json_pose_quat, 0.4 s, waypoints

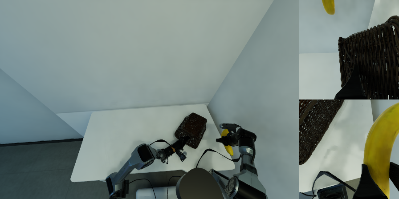R 189 -423 201, 20 -16 -97, -11 -98 14, 34. L 251 -201 99, 45 -89 -9, -6 7 -100, 63. Camera -57 68 962, 65 0 -76, -5 -100 -3
{"right": {"position": [0.189, -0.423, 0.201], "rotation": [0.075, 0.991, -0.047, 0.105], "gripper": 0.034}, "left": {"position": [0.251, -0.201, 0.099], "rotation": [0.148, -0.181, 0.716, -0.658], "gripper": 0.063}}

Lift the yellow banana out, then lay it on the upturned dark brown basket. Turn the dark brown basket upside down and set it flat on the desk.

{"right": {"position": [0.217, -0.409, 0.202], "rotation": [0.067, 0.991, -0.065, 0.097], "gripper": 0.023}, "left": {"position": [0.240, -0.186, 0.064], "rotation": [0.097, -0.199, 0.788, -0.574], "gripper": 0.073}}
